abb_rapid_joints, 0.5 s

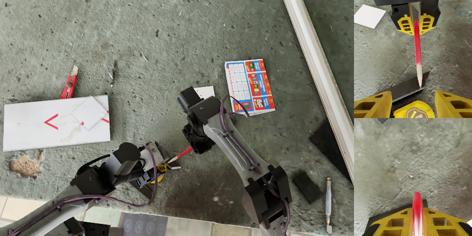R joints 38 126 113 -80 -8 90, 310 -36 91, -14 7 -99, -78 -62 6, 8. L joints -41 67 40 -15 9 9, 239 71 141, 45 -60 -66, -80 -60 -1, 42. Camera 59 -7 1053, 33 4 -94, 13 -99 0
T_ROB_R: MoveAbsJ [38.2,126.3,112.6,-79.9,-8.0,90.0], vmax, fine, tool0;
T_ROB_R: g_MoveTo 8.3;
T_ROB_L: MoveAbsJ [-40.8,66.9,40.1,-15.4,9.1,8.8], vmax, fine, tool0;
T_ROB_L: g_MoveTo 41.8;

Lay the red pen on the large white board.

T_ROB_R: MoveAbsJ [39.8,124.9,114.6,-79.9,-8.3,93.1], vmax, fine, tool0;
T_ROB_R: g_MoveTo 0.0;
T_ROB_L: MoveAbsJ [-40.9,67.0,39.9,-14.6,9.0,8.5], vmax, fine, tool0;
T_ROB_L: g_MoveTo 42.3;
